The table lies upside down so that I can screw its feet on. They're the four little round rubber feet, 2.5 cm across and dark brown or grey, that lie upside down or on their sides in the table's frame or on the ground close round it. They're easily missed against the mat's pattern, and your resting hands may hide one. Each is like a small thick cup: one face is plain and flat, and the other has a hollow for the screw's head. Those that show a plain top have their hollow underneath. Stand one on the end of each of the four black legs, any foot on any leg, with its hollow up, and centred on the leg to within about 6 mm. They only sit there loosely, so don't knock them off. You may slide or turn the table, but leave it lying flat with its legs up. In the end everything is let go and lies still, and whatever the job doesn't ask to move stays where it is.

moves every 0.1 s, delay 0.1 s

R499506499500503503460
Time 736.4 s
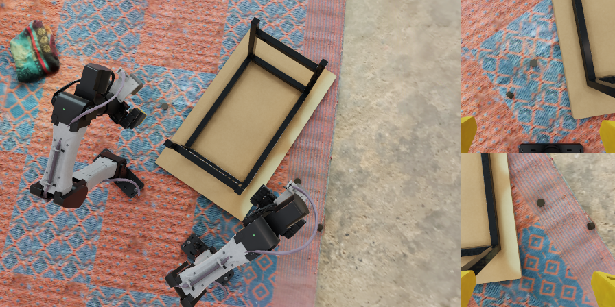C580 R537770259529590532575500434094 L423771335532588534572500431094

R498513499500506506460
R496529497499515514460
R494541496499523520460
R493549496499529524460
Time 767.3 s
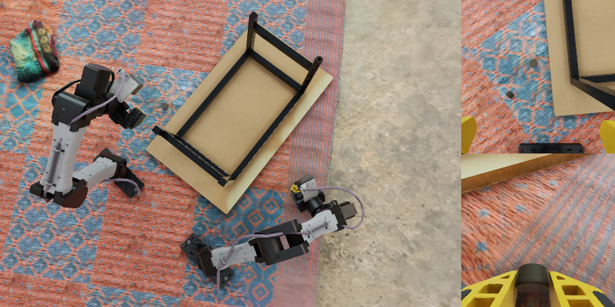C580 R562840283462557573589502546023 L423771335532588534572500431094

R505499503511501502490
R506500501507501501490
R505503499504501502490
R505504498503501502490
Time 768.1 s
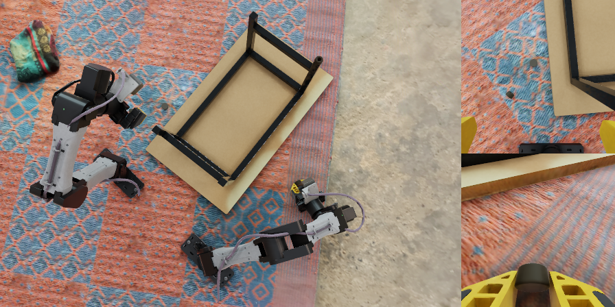C580 R563840284461549578589499545023 L423771335532588534572500431094

hold
R501500500500500500533
R500501500499500500533
R500501500499500500521
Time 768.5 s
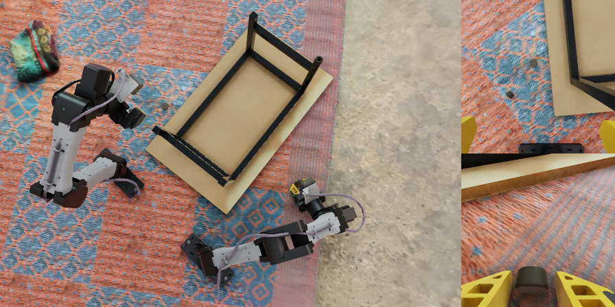C580 R563840284461549578589499545054 L423771335532588534572500431094

hold
hold
hold
R500500499495500498506
R500499499491500496506
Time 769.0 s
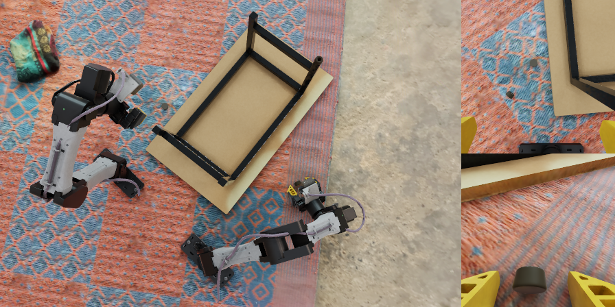C580 R563840284461549578589499545058 L423771335532588534572500431094

R499497499480501491500
R498493498471501486500
R496492499462500483500
R495493498458502482500
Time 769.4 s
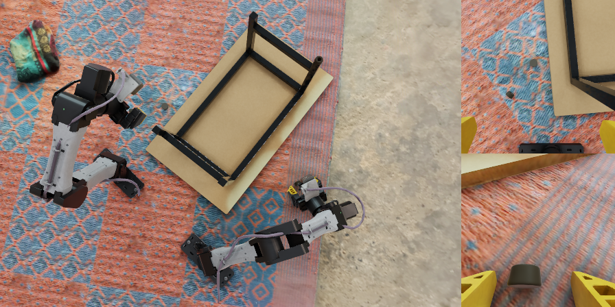C580 R564838284467568566589498546060 L423771335532588534572500431094

R497497496456503481500
R500499493456504479500
R505498493456505476500
R508495492457505474500
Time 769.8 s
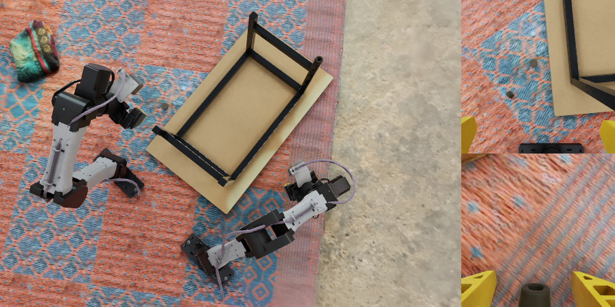C580 R560840285480593530587503549060 L423771335532588534572500431094

R511492492459505473500
R512493491460504473500
R513498491464504475491
R512504490467504478491
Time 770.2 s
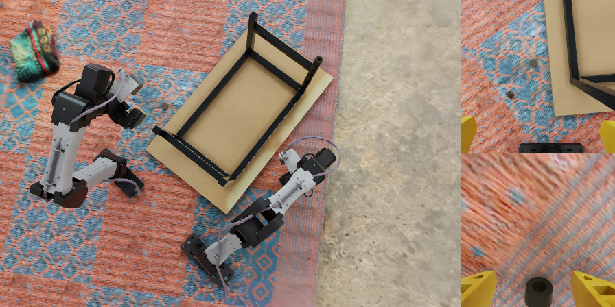C580 R560838286502600492587502548057 L423771335532588534572500431094

R511504490475504482487
R512500492482503484491
R510497494489502488500
R507497496493501492500
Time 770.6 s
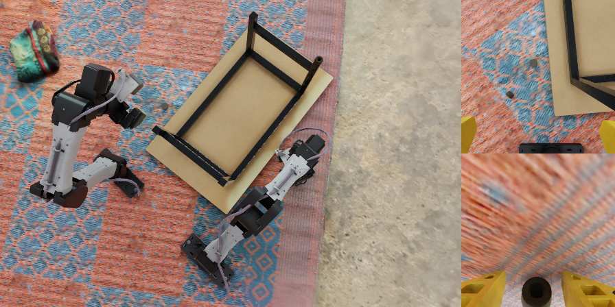C580 R562839284513595473589501546044 L423771335532588534572500431094

R504497498496500495500
R502497500497500496500
R502497500497500496500
R501498501498500497500
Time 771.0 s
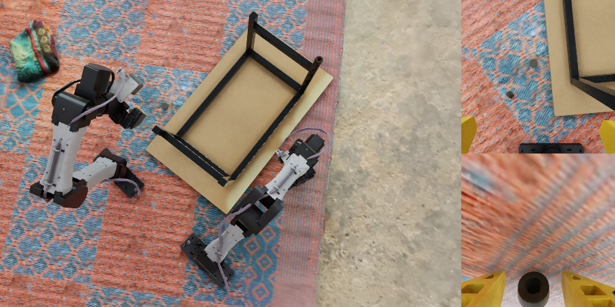C580 R563839283516594470589500545044 L423771335532588534572500431094

hold
hold
hold
hold
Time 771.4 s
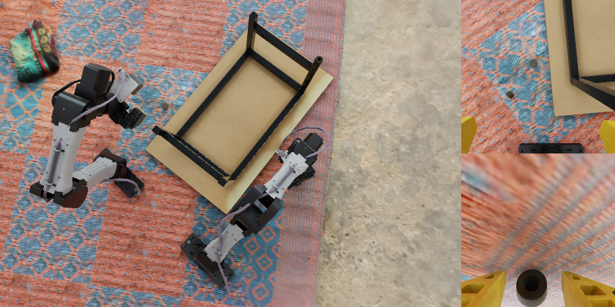C580 R563839284517593469589499545044 L423771335532588534572500431094

hold
R500500500500499500466
R500500500500499500466
R500500500500500500485
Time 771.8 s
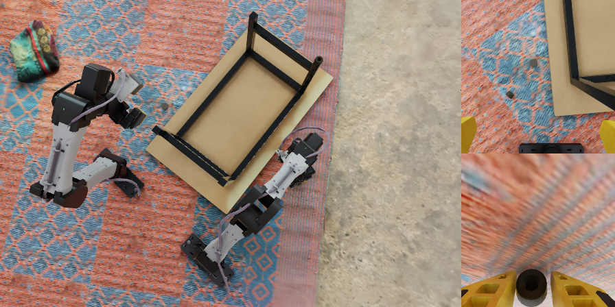C580 R563839284517593469589499545023 L423771335532588534572500431094

R500500500500500500488
R500500500500499500488
R500500500500500500488
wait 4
R496491499501501500490
R493483498503502500490
R481463493509508500490
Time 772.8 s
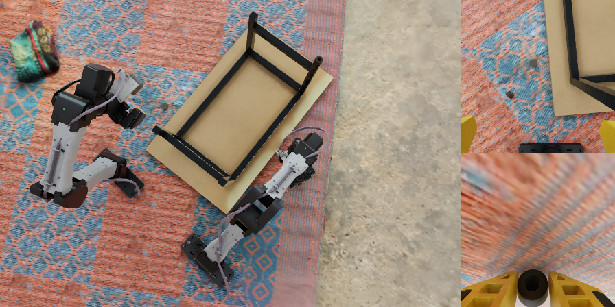C580 R562839283516593468589500545023 L423771335532588534572500431094

R469443489515514499490
R459426486521518497490
R455423486526521496490
R450429484528522497490
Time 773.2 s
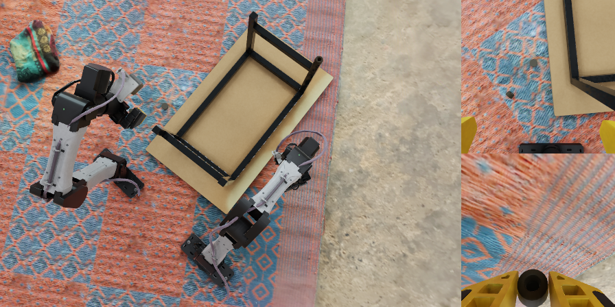C580 R554822279517596478593492535023 L423771335532588534572500431094

R447436482528522499490
R446440482530521500490
R445441482531520500490
R444442481533519499490
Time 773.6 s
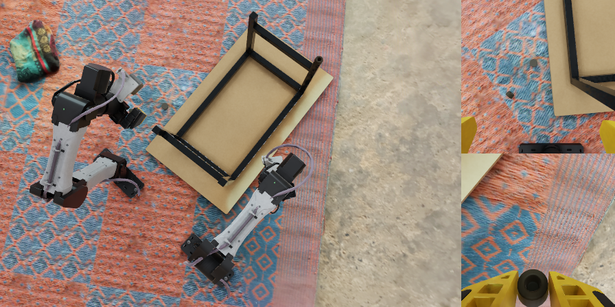C580 R537796270522597506597478508023 L423771335532588534572500431094

R444443482535518499490
R443446484537516501490
R442449486538514503490
R440456493538509507490
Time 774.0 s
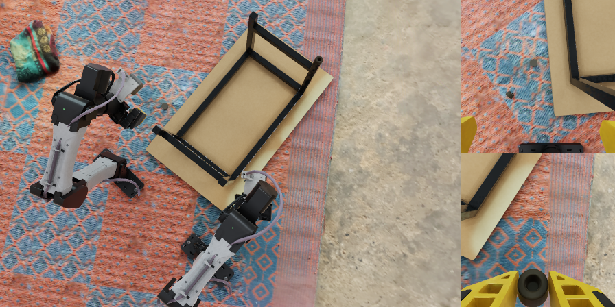C580 R520776263532586539595472485023 L423771335532588534572500431094

R439462498539505511490
R447472507534501514490
R454481511529499517490
R468492511519499516490
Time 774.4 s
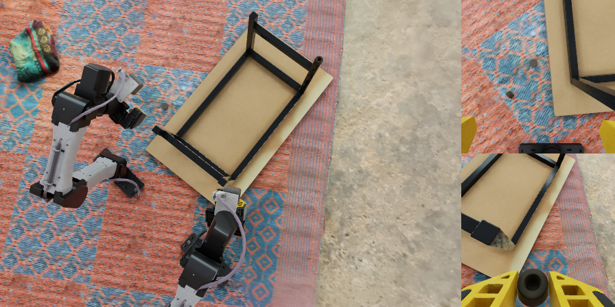C580 R502763264527565571596485478023 L423771335532588534572500431094

R477499507512500514490
R487500503507501509490
R493501501504501506490
R497502499502501504490
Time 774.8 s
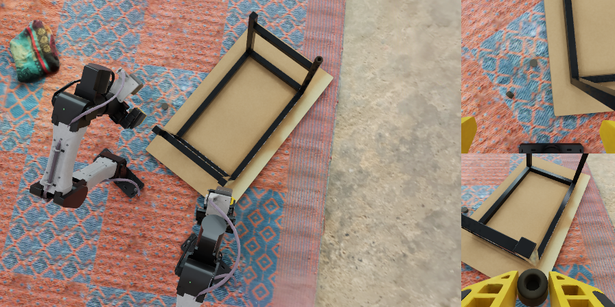C580 R497762266520562576597497478023 L423771335532588534572500431094

R497502499502501503490
R498502499502500502490
R498502499
R498501499
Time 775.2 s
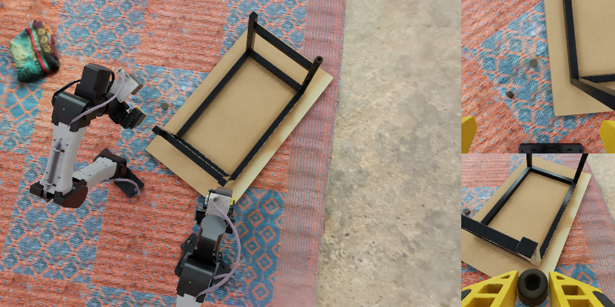C580 R497763266519561577597498477023 L423771335532588534572500431094

hold
hold
hold
hold
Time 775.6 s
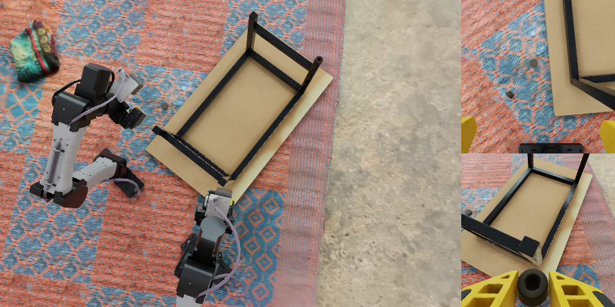C580 R496763266518561577597499478023 L423771335532588534572500431094

hold
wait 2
R501500504502500499490
R501500508505500499490
R502501513508501498490
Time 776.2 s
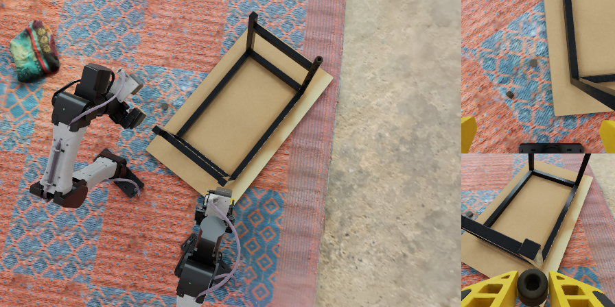C580 R497763267519558579597499478023 L423771335532588534572500431094

R501502516510501498490
R501504515510501498490
R503506513510502498490
R503507511510502497490
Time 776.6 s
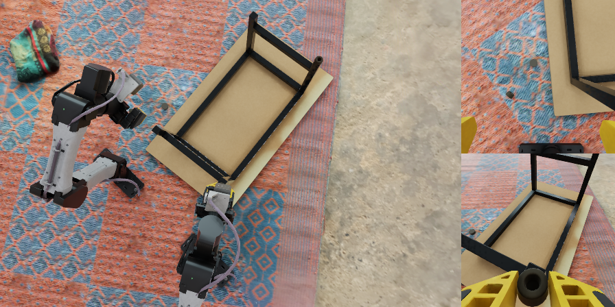C580 R497763274519545587598500479023 L423771335532588534572500431094

R502508509509502497490
R502510506507502498490
R502510503506502498490
R502510501505502498490
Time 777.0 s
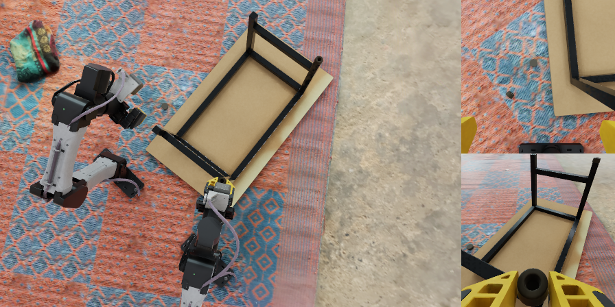C580 R497765277520533592598500478023 L423771335532588534572500431094

R501510500504501498490
R501508500
R501507500
R501503500
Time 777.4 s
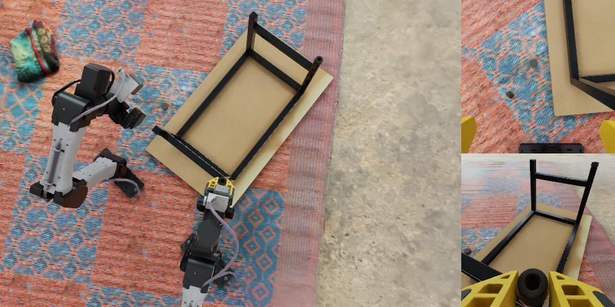C580 R497768277521530593598500478023 L423771335532588534572500431094

hold
hold
hold
hold
hold
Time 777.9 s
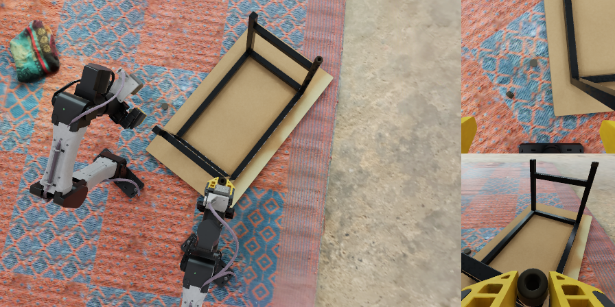C580 R497768277521530593598500478023 L423771335532588534572500431094

hold
hold
R501501500500501500533
R501501500500501500533
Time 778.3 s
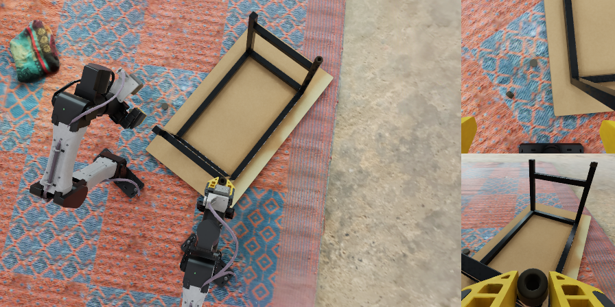C580 R497768277522530593597500477034 L423771335532588534572500431094

R500501500500500500521
hold
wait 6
R499493497498500501500
R499486494497500501500
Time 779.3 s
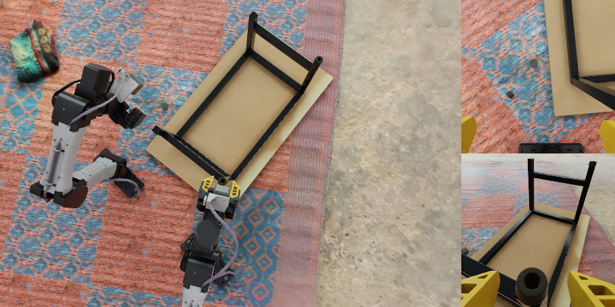C580 R497769277522531593597499477055 L423771335532588534572500431094

R497478486490500503500
R496470481484500504500
R495471478480500505500
R494474478478500505500
